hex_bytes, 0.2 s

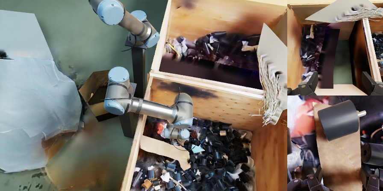R 315 1930 520, 3 99 14, 99 -1 -16, 74. L 342 882 1094, 47 88 -11, -23 0 -97, 87. Camera 2229, 0 90 44, 100 0 0

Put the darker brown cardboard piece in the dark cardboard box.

8227F47717BF71C7F59D7800800800800800800010
